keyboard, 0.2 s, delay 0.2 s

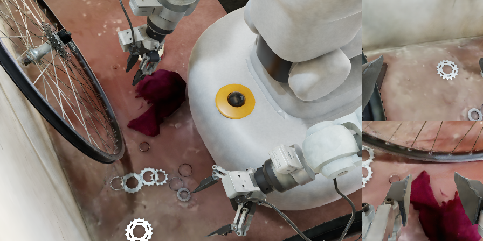R -127 960 643, -44 87 -23, -39 4 92, 44. L 37 910 268, -79 56 -25, -30 1 96, 92. Camera 1183, 0 88 47, 100 0 0

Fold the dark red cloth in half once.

R> d7 f25 s7 e5 l3 x9
